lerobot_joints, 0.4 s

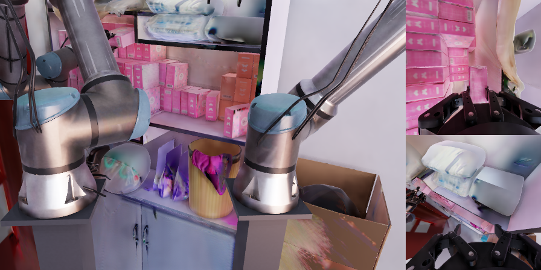R joints -43 -53 -109 -85 68 -136, 377 -163 450, 52 1 -85, -2 -100 -3, 88. L joints -57 -132 -105 92 26 -301, 651 211 314, 79 -56 25, -22 12 97, 39. Camera -564 -3 373, 93 -12 -35, -11 -99 5
{"right_j1.pos": -42.6, "right_j2.pos": -52.6, "right_j3.pos": -109.1, "right_j4.pos": -85.1, "right_j5.pos": 68.3, "right_j6.pos": -135.7, "right_grip.pos": 100, "left_j1.pos": -56.7, "left_j2.pos": -131.7, "left_j3.pos": -105.3, "left_j4.pos": 92.4, "left_j5.pos": 25.6, "left_j6.pos": -300.7, "left_grip.pos": 45}

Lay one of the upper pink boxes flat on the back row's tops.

{"right_j1.pos": -42.6, "right_j2.pos": -52.6, "right_j3.pos": -109.1, "right_j4.pos": -85.1, "right_j5.pos": 68.3, "right_j6.pos": -135.7, "right_grip.pos": 100, "left_j1.pos": -59.7, "left_j2.pos": -132.6, "left_j3.pos": -102.9, "left_j4.pos": 87.6, "left_j5.pos": 28.2, "left_j6.pos": -297.3, "left_grip.pos": 0}
